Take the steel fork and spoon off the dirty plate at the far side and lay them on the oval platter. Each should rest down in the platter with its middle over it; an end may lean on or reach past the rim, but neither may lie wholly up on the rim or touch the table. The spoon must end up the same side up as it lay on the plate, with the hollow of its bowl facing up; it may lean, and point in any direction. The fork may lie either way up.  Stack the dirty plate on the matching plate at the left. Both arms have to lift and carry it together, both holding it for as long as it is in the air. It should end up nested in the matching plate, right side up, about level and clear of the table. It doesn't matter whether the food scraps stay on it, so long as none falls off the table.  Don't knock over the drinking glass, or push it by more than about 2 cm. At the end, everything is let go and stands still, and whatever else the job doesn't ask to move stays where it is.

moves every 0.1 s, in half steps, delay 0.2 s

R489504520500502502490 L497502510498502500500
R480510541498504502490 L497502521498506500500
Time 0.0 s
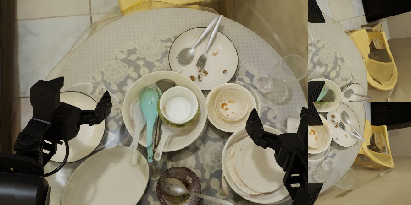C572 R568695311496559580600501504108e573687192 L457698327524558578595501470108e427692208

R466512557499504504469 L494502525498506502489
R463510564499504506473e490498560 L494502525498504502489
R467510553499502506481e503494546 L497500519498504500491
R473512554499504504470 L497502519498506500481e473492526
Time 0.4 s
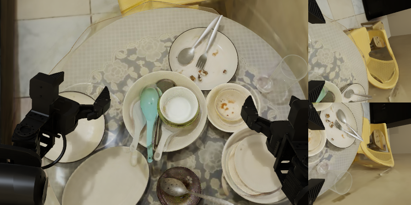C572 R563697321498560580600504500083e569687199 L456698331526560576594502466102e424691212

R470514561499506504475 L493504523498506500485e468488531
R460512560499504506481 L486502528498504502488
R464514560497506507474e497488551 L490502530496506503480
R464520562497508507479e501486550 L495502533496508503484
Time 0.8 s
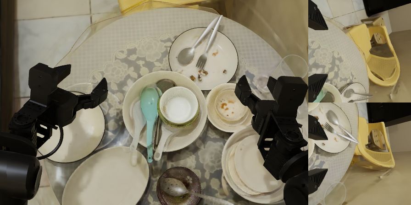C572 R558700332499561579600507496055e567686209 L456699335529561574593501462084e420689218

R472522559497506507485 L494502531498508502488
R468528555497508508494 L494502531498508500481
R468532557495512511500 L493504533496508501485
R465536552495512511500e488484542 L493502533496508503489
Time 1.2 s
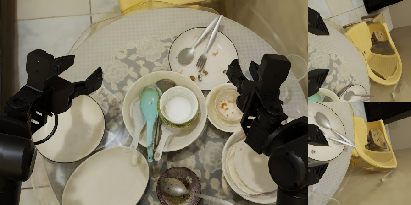C572 R553703343500562579599511491036e565684217 L455699340532562571591501458068e416687224

R467534553496512513500e496482541 L495502533496508503481
R475542550494512511500 L497504533496508501484
R482524531497508507500e494486527 L497502521498504500488e483484523
R480518527499506506500 L497502519498504500500
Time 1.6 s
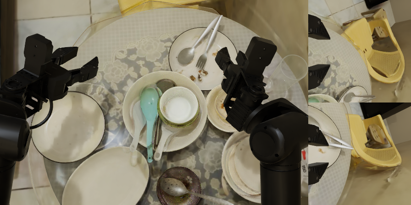C572 R547711355502565576596520480035e561681225 L454700348536565567588501452045e412683231

R491516522499506504500 L496502515
R485520522497506505500 L494500517498504502485
R485518524497506507500e510484527 L498502514498504502485
R483518523497506507500e518482528 L496500517500504500489
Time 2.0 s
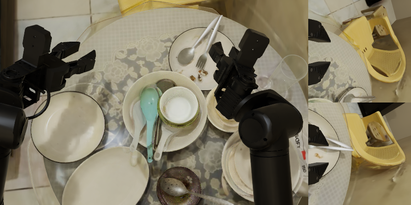C572 R544715359503566575594524475035e559679230 L453701351538566565586500450038e409680235

R495516519498504500500 L500502512
R492512515498504502500 L497502510498502500500
R492510513 L499500508
R492508513498502502500e517486518 L497500507498502502500
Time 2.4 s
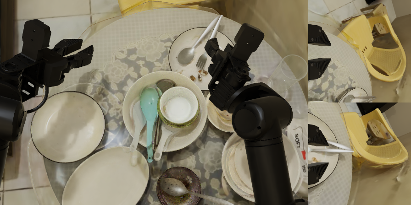C572 R542718363504567574592527471035e560676234 L453701353539566564586500448027e408679238

R494508511498504502500e525484519 L499502506
R500508512 L499500506500502500500
R495508509500502500500 L499500506
R497504505 L497500505
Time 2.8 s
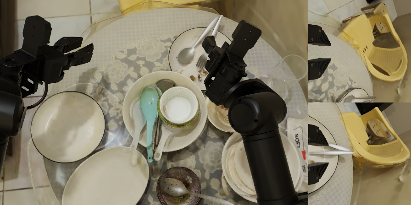C572 R541719366504568573591528469035e562674237 L453701354539567563585500447027e407678239

R496502501e509496505 Le490492503
Re511496505 Le490492503
L496500501
hold
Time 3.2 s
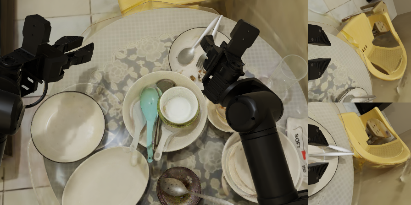C572 R540720366504568574590529468035e562673238 L453701355540567563585500447027e407677240

hold
R499512508500498500495
R496524515500498500495
R495532519500500500491
R489534522500498500493e502476526
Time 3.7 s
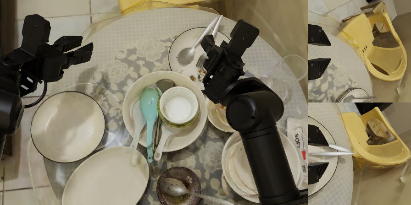C572 R541722368504567574590529469032e562672240 L453701355539567563585500447027e406677240

R493532519498498500495e506474527
R503526518
R498522516
R492522515
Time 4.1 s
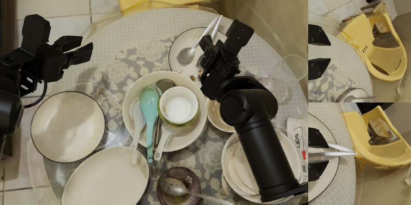C572 R540729372504568573591529469025e561668244 L452701355539567563585500447027e406677240

R495512509500500500475
R496502503500500500475e505492507
R496500501500500500483e508496503
R502500502502498498492
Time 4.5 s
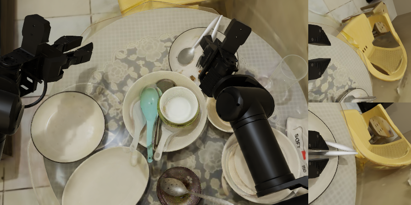C572 R539731373503568573590529469013e559666246 L453701355539567563585500447027e406677240

R500500500500498500492
R500500500500500500492
R498492498
R498484498
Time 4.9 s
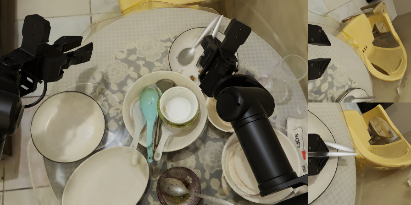C572 R539731374503568574591529469009e561665247 L453701355539567563585500447027e406677240

R495468495
R495458493
R492442489
R492432485e538498495
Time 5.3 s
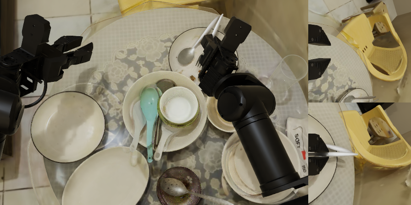C572 R539726373504568573591528469009e563666246 L453701355539567563585500447027e406677240

R495456493e530494500
R500482500
R496498499
hold
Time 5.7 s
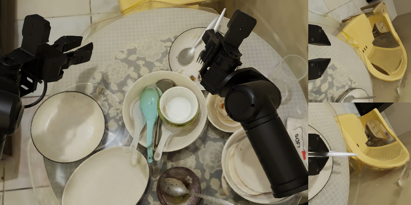C572 R538718371504568573591529469009e568666245 L453701355539567563585500447027e406677240

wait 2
R480492491500490498492
R463482483500482498492
R450472477500474498492
R442468474499470496492
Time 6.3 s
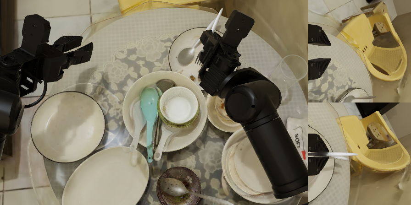C572 R534716369500568573593528475009e569666245 L453701355539567563585500447027e406677240

R459474482499478496492
R457470484502478498492e525484508
R448468477502472498492e528480510
R455470480501474496492
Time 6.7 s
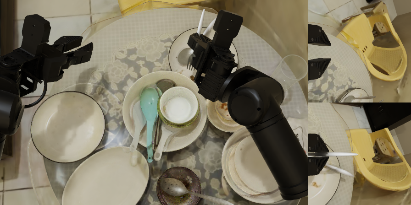C572 R524711364488569572596527491009e573664245 L453701355539567563585500447027e406677240

R452470477499474496492
R447470471499470496492
R456472478502476498492
R461480469502476498492
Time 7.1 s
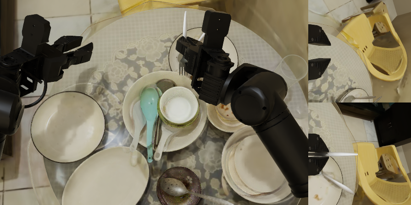C572 R513706358475570567596524511009e577661246 L453701355539567563585500447027e406677240

R455486454499470496492
R462488463499476496492
R466490462502476498492
R462496449502472498492
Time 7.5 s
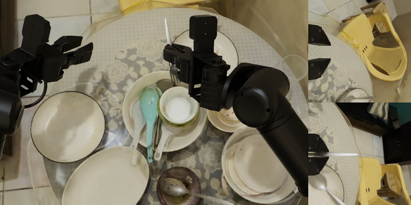C572 R505703351465570562594522527009e579659247 L453701355539567563585500447027e406677240

R469498454499476496492
R467498452499476496492
R462496447499472496492
R469498452501476496492
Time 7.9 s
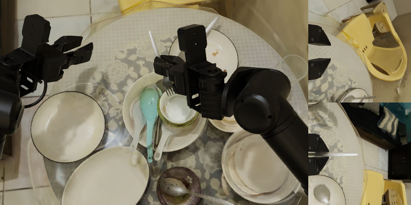C572 R499703342457571555588521542009e582658246 L453701355539567563585500447027e406677240

R469496454501474496492
R462498445499470496492
R467496456500476498492
R469498456502476498492
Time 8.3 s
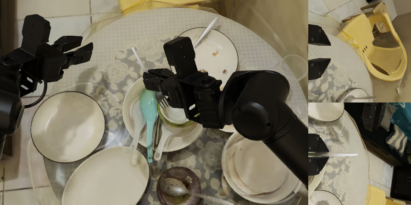C572 R491703330447573544577519560009e584657247 L453701355539567563585500447027e406677240

R466500446501472496492
R467498452499476496492
R467496454499476496492
R462496447501470496492
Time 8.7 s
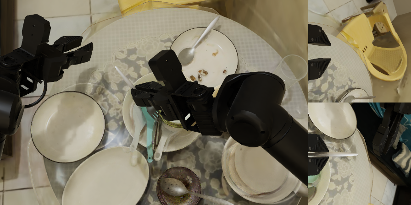C572 R484703320442574534566518573009e584654248 L453701355539567563585500447027e406677240

R465496453502474498492
R465498453501476496492e485498508
R462498445499472496492e481496511
R460494449500474498492
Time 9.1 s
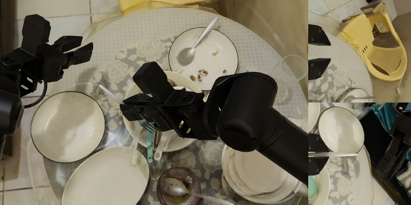C572 R478703311439575525554517583009e584652250 L453701355539567563585500447027e406677240

R467496454502476498492
R462498445499470496492
R465498453499474496492
R467498454501474496492
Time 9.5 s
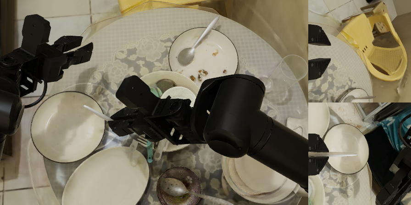C572 R471703300436576512538517591009e581651252 L453701355539567563585500447027e406677240

R466502444501470496492
R469502452500476498492
R477512453500474498492
R480524444501468496492
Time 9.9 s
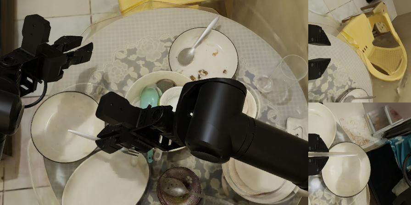C572 R464703290437578499520517597009e577648256 L453701355539567563585500447027e406677240

R486520456501476496492
R492526459500478498492
R499538454500472498492
R504540457499476496492
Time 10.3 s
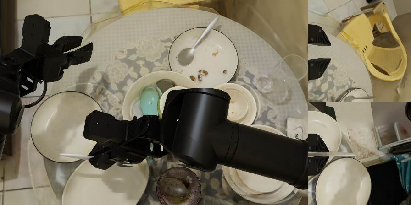C572 R461707280439579488502517599009e575646257 L453701355539567563585500447027e406677240

R504540461501478496492
R502544455501472496492
R504542457499476496492
R505544463499478496492
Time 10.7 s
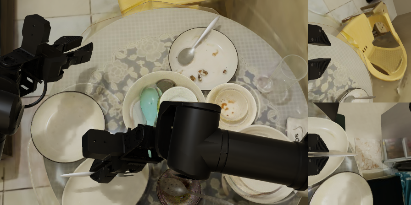C572 R461716269445580475481517597009e574645258 L453701355539567563585500447027e406677240

R503546467499480496492
R501544467499482496492
R502524484500490498492
R501524492500494500492e495518493
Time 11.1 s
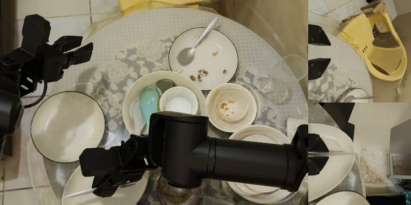C572 R461725262451581468468518593009e571646258 L453701355539567563585500447027e406677240

R499526496e495522491
R497526490498498500492
R497518494
R499518496500496498492
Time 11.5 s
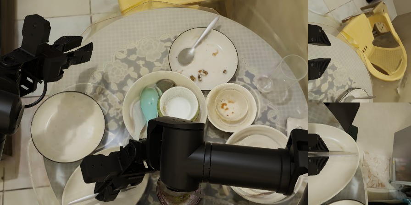C572 R462729261452581466465518592009e570648257 L453701355539567563585500447027e406677240

R499516496
R499516496
R501516496
R500516498500498500492
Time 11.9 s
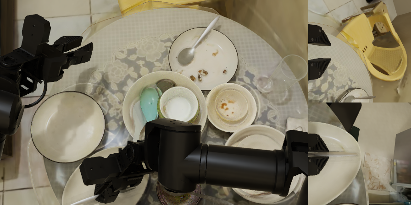C572 R462733260453581465464518591009e569650257 L453701355539567563585500447027e406677240

R500508500
hold
hold
hold
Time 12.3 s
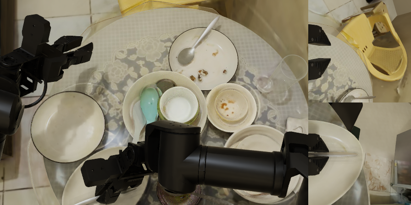C572 R462735259454581465463518591009e569650256 L453701355539567563585500447027e406677240

R498500500500500500516
R498500500500500500516
R498500500500500500513
R500500500500500500506
hold
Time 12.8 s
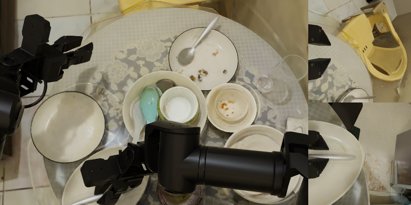C572 R462734259454581465463518591021e568650256 L453701355539567563585500447027e406677240

hold
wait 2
R500482502
R501464504
R497440521500510502500
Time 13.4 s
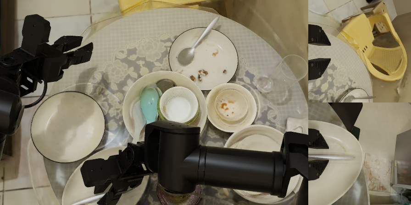C572 R462734259454581464463519591023e569650257 L453701355539567563585500447027e406677240

R497428535501518504500
R497424551503526506500
R497426561503534508500
R498428567501538508507e525510488
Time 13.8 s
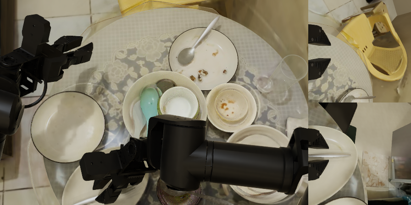C572 R462722264449581470473519595023e572648257 L453701355539567563585500447027e406677240

R500430567499538508507
R500434567499540508508
R506438568501540508505
R516454566499538508500
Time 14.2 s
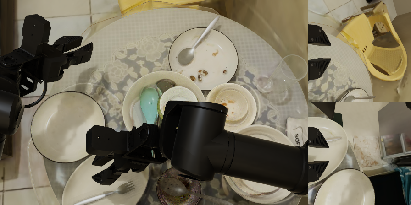C572 R462711276441579484496517598029e576649255 L453701355539567563585500447027e406677240

R524468567499536508500
R521484546499524506500
R527492545499524504500
R537496557501530504500
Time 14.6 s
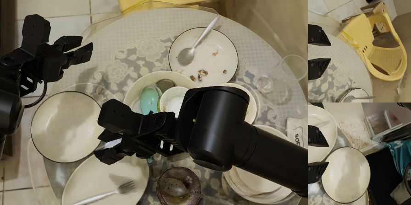C572 R466703289435576500521518596032e579653252 L453701355539567563585500447027e406677240

R534498552501526504500
R533498550499526504500
R537496557499530506500
R536498551499526506500
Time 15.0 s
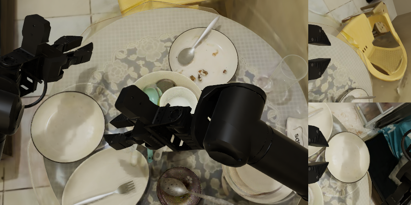C572 R472703298434574513538518591032e582656248 L453701355539567563585500447027e406677240

R535498549499526506500
R539498559499530504500
R534498552499526504500
R532496552501526506500
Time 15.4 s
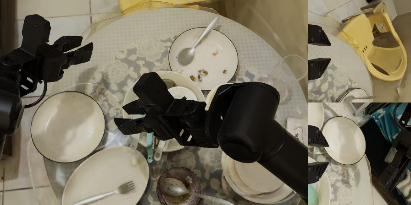C572 R479703310436572525555520581032e583660245 L453701355539567563585500447027e406677240

R537496557501530506500
R535498549499526504500
R533498550499526504500e486522486
R537496559501530506500e482524484
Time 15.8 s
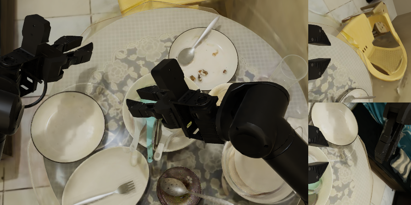C572 R486703319440571537568522570032e583663242 L453701355539567563585500447027e406677240

R531498548499524506500
R533498548499526506500
R539496559499530506500
R531498548499526506500
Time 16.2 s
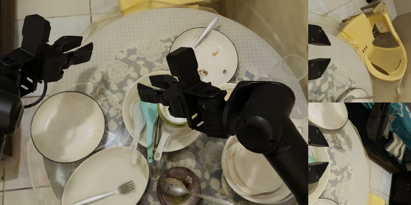C572 R493703330445569548579524556032e581666240 L453701355539567563585500447027e406677240

R535500547501526506500
R540504553499530506500
R537506545499526504500
R536508541499526504500
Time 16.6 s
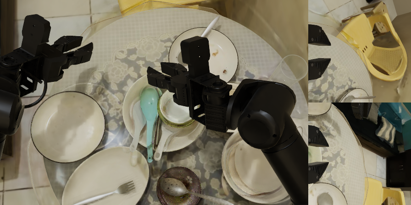C572 R500703340454567558588527539032e578668239 L453701355539567563585500447027e406677240

R547516546501530506500
R542516536501524504500e499504494
R543522532499526504500e499504496
R550526539499530504500
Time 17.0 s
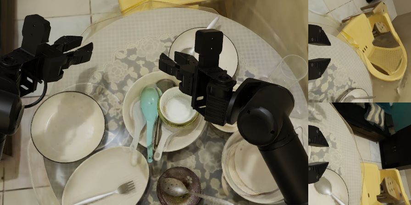C572 R508706348463566566593530523032e575670237 L453701355539567563585500447027e406677240

R541526531499524504500
R541524531499524504500
R552524539499530506500
R543524532499526504500
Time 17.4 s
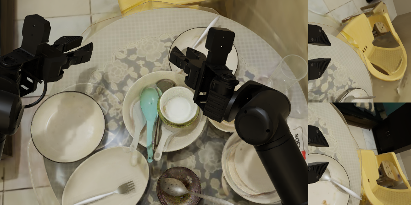C572 R516710355474565571595532506032e574671237 L453701355539567563585500447027e406677240

R543524530499526504500e493496507
R543520534501526504500e495492511
R543522530500522502500
R523514519500514502500
